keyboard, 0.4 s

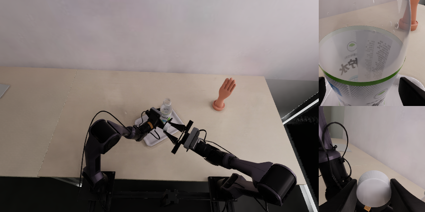R 60 690 311, -85 -6 53, 53 -16 83, 39. L 54 864 475, 64 35 68, 72 1 -69, 89. Camera 951, 2 85 53, 100 -3 0

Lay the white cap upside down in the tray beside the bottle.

R> x11 L> a31 r44 s54 k11 e1 l16
